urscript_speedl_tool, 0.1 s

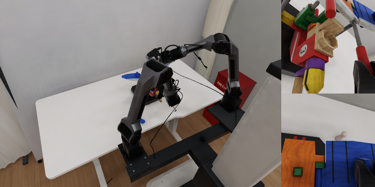R 110 622 922, -9 72 68, 81 -34 47, 8. L 130 665 794, -13 35 93, 60 -72 35, 12. Camera 840, 0 68 73, 100 0 0

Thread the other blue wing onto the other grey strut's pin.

speedl(in_tool([0.000, 0.000, 0.000, 0.00, 0.00, 0.00]), a=5) # right
rq_move(255) # right
speedl(in_tool([0.016, 0.004, -0.003, 0.12, 0.05, 0.10]), a=5) # left
rq_move(255) # left
